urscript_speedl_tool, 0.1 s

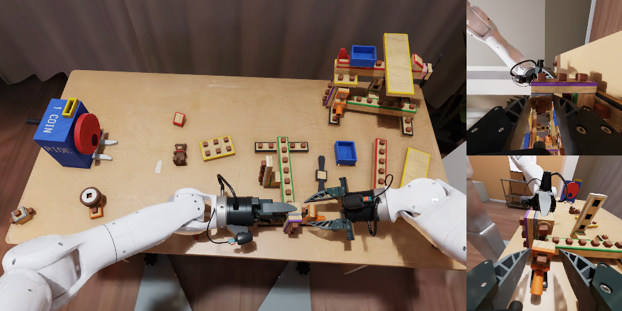R 192 761 243, -88 47 5, 0 -10 99, 49. L 141 732 240, 100 -1 1, 1 100 0, 31. Camera 829, 0 88 47, 100 0 0

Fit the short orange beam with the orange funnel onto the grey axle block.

speedl(in_tool([0.030, 0.006, -0.020, -0.12, 0.47, 0.37]), a=5) # right
rq_move(99) # right
speedl(in_tool([0.000, 0.000, 0.000, 0.00, 0.00, 0.00]), a=5) # left
rq_move(255) # left
